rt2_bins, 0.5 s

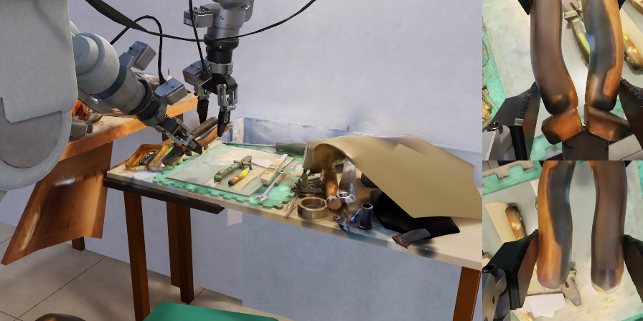R 493 -13 126, 0 15 -99, 31 94 14, 56. L 445 8 97, 69 -16 -70, -34 -93 -12, 49. Camera -412 -573 474, 82 44 -37, 48 -88 0

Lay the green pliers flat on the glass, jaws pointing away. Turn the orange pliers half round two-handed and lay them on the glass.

0 123 120 126 157 133 62 216 134 134 130 157 133 62 159
